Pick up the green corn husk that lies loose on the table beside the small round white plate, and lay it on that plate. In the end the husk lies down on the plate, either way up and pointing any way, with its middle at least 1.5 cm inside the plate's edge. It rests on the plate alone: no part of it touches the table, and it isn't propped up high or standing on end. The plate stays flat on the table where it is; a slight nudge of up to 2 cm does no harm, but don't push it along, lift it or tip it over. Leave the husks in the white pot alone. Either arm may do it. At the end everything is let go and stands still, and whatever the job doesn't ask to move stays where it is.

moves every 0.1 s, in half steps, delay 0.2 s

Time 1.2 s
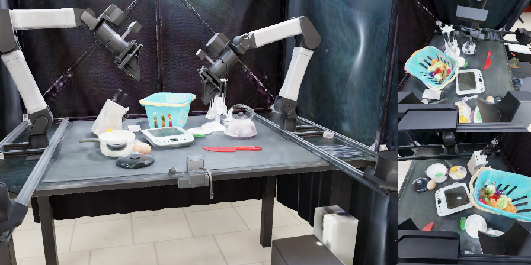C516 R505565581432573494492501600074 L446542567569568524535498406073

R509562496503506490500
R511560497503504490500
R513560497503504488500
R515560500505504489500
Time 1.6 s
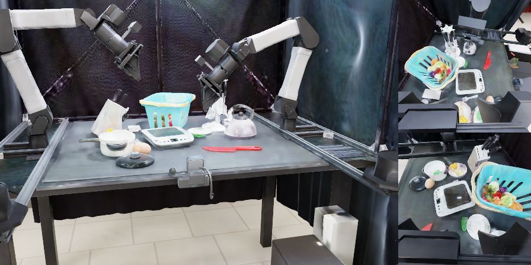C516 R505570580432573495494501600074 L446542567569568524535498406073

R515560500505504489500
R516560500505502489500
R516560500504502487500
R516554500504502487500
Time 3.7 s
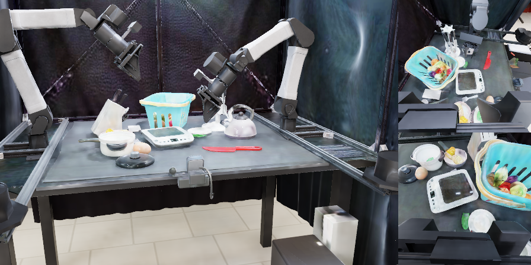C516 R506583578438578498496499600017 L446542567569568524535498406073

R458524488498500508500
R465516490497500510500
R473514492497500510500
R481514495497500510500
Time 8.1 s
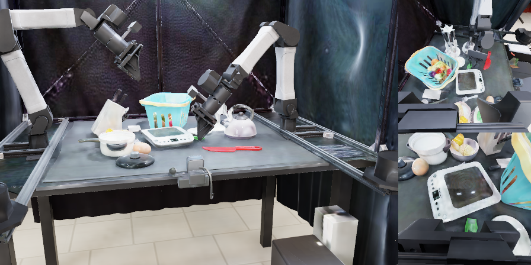C516 R500595567436577498496499600024 L446542567569568524535498406073

R498486531502506501515
R502490523
R503494511
R501500511
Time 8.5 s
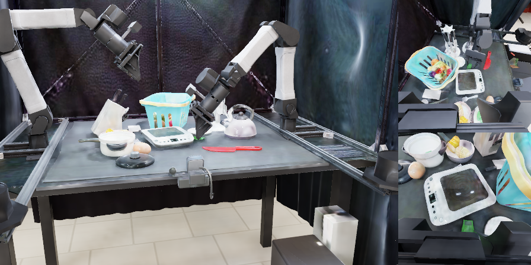C516 R499594570437577500499500600050 L446542567569568524535498406073

R501506511
R501510511
R502516509
R502522509
R503528511
R505528512
R507522512
R505516512
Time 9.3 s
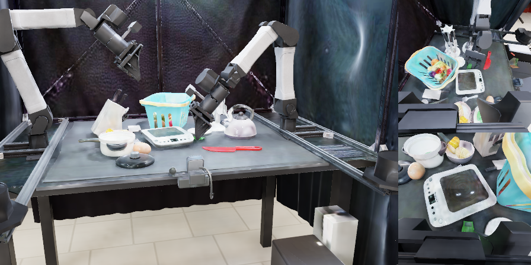C516 R498595570436577499499500600050 L446542567569568524535498406073

R505514512
R507516512
R507516512
R506512510
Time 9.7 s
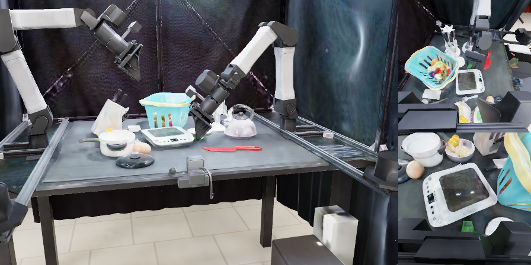C516 R498596570436577499499500600050 L446542567569568524535498406073

R504508509
R504508507
R504508507
R504508507
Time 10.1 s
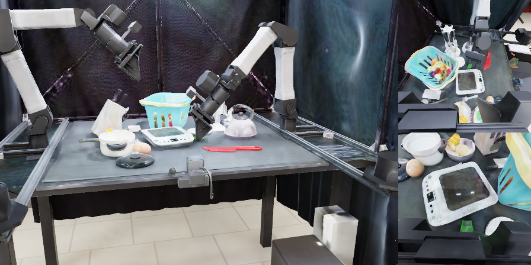C516 R499597570436577499498500600050 L446542567569568524535498406073

R504508507
R505508505
R504508507
R504508507
R504508507
R504508507
R504508507500502500495
R504508507500502500495
R504508507501502498493
R507508506501502498493
R507508506501502498495
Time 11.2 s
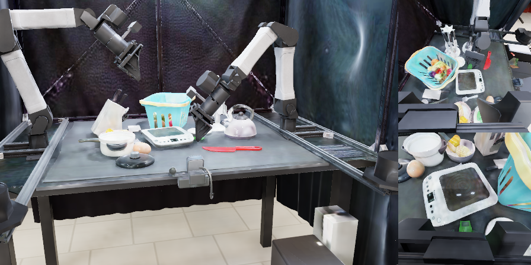C516 R498597570435576498498500600043 L446542567569568524535498406073

R507508504501500496493
R508508502501500496495
R508508502501500496493
R508508502501500496493
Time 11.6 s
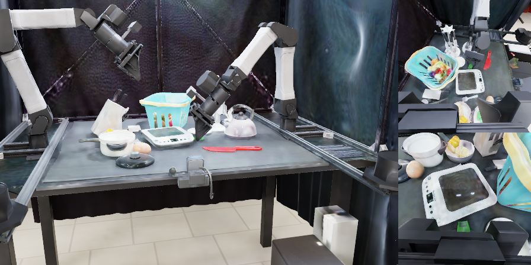C516 R498597570434575499498500600032 L446542567569568524535498406073

R508508500501500496495
R508508500501500496495
R508476502501500496507
R508444502
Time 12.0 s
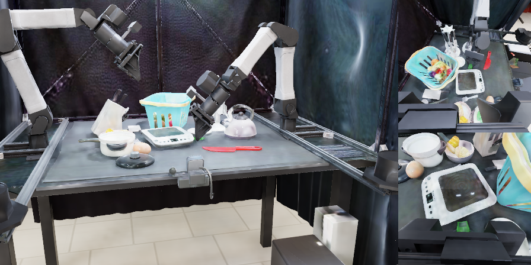C516 R498597570434575499498500600029 L446542567569568524535498406073

R509428505502510501500
R505410505500520506500
R495414532500526516500
R491428562501530519500
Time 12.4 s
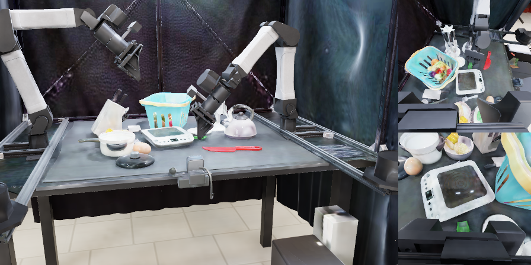C516 R501595572437578501499499600029 L446542567569568524535498406073

R493446577501528519500
R501470594502528515500
R504482590504526516500
R495478578503522519500
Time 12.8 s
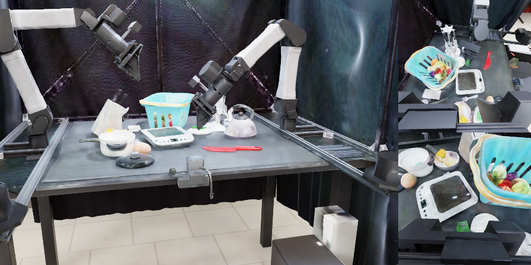C516 R501588580434574508512499599029 L446542567569568524535498406073

R483466553502514523500
R472466540502508523500
R471470529502502523500
R471474521501500519500
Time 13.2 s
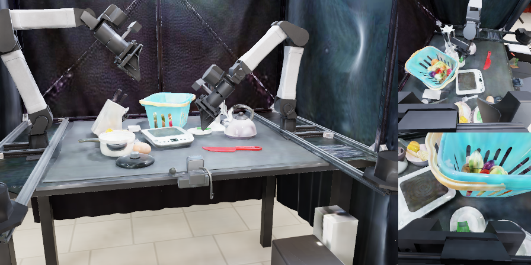C516 R505592592436575517523498597029 L446542567569568524535498406073

R475480510501498517500
R473482499500496516500
R474486495500496516500
R478492496499498512500
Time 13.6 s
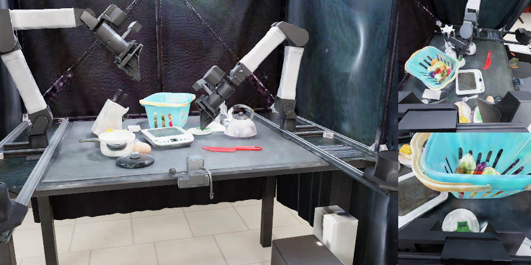C516 R504593596434572519525497597029 L446542567569568524535498406073

R478494496499498510500
R478492496499498510500
R478492496499498510500
R480492497499498510500
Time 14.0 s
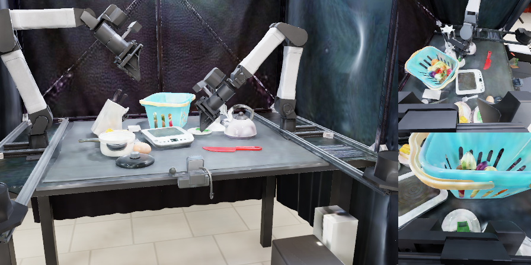C516 R503595596433571519525498597029 L446542567569568524535498406073

R483492495499498510500
R487492496498498508500
R488490497
R490490497
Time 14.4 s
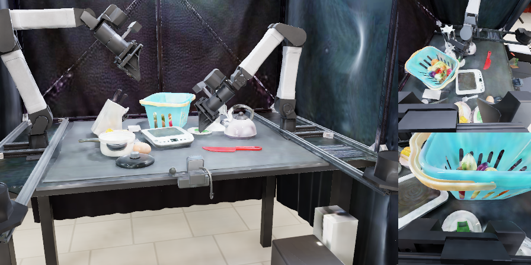C516 R502596596431569519525498597029 L446542567569568524535498406073

R491490495
R491490495
R490490497
R490490497
R492492498
R492492498
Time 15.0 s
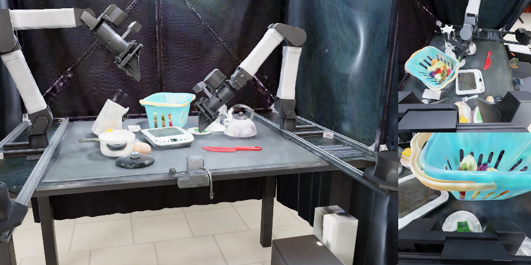C516 R502596596430569519525499597029 L446542567569568524535498406073

R492492498
R494492500
R494492500
R494492500
R494492500
R496494501
R496494501
R496494501
R496494499
R496494499
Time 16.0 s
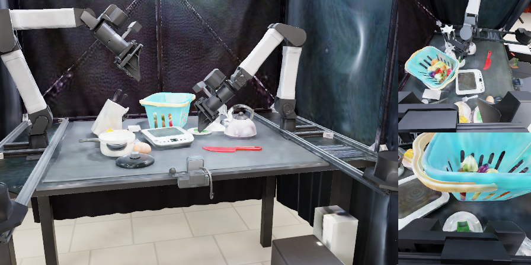C516 R501595596430569518524500597029 L446542567569568524535498406073

R496494501
R496494499
R496494499
R498496499
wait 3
R500498500500500500514
R500498500500500500512
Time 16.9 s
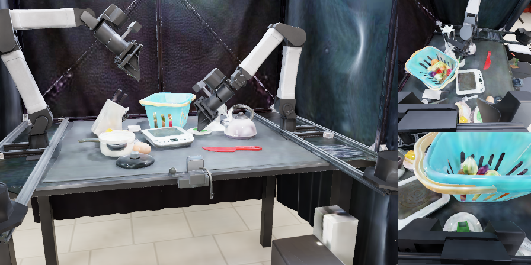C516 R501595596429568518524500597029 L446542567569568524535498406073

R500498500500500500507
hold
hold
hold
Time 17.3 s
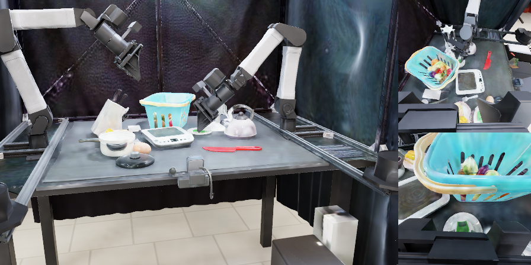C516 R501595596429568518524500597040 L446542567569568524535498406073

hold
R500464500
R502430501
R505404495
R515406492502500494500
R538442475502500484500
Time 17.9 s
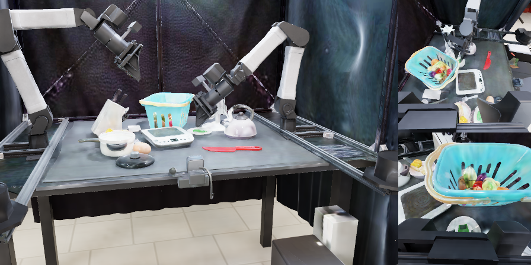C516 R497583595425563517524502597040 L446542567569568524535498406073

R555474459503500476500
R559508460504502472534
R552524477505506476534
R543528495505510481521
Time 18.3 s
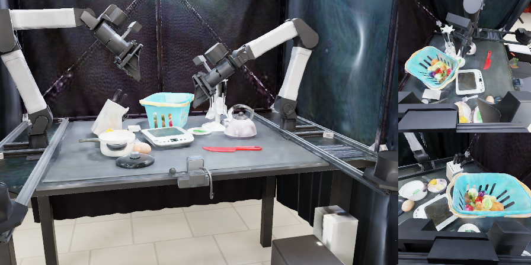C516 R497569590422561514521504598046 L446542567569568524535498406073

R536524498504510485500
R531518494506508487500
R524514494505506489500
R521512500505506491500
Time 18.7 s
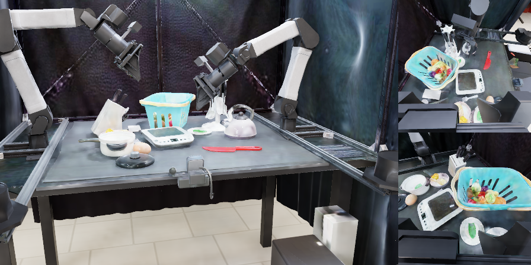C516 R501571586426566515521502598074 L446542567569568524535498406073

R517512505504506493500
R517512507504506493500
R517512507504506493500
R515512506504506493500
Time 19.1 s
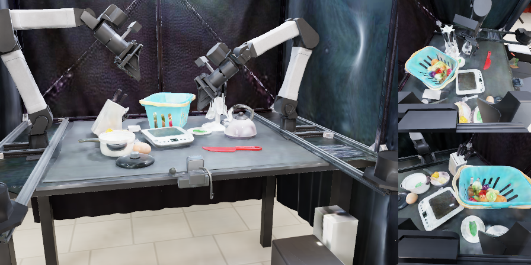C516 R502571585427566515522502598074 L446542567569568524535498406073

R513510506504504493500
R509508505502504494500
R505506504
hold
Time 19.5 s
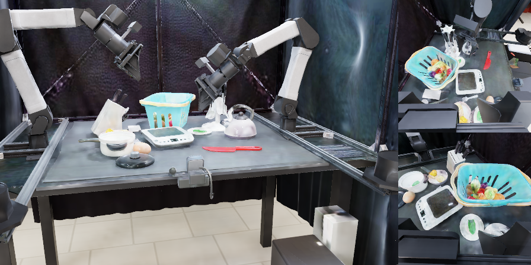C516 R503572586429568518524500597074 L446542567569568524535498406073

hold
hold
hold
hold
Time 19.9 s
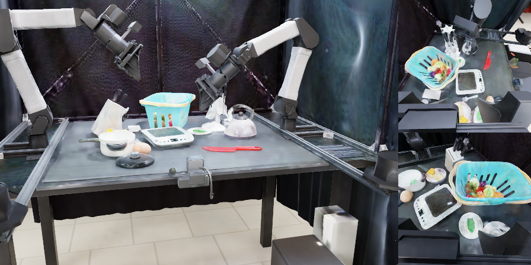C516 R504572586430569519525499597074 L446542567569568524535498406073

hold
hold
hold
hold
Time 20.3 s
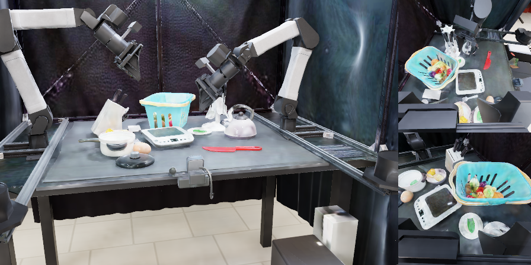C516 R504572586429568518525499597074 L446542567569568524535498406073

hold
hold
hold
hold
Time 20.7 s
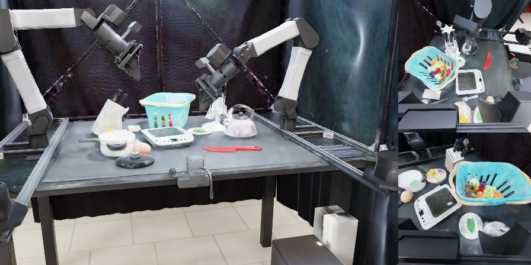C516 R504572586429568518525499597074 L446542567569568524535498406073

hold
hold
hold
hold
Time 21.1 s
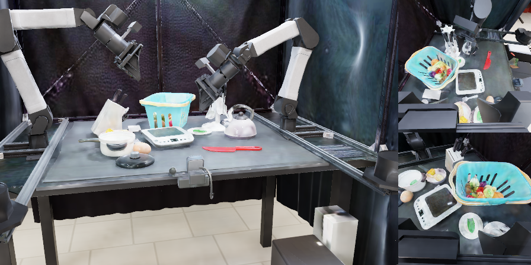C516 R504572586430569519525499597074 L446542567569568524535498406073

done
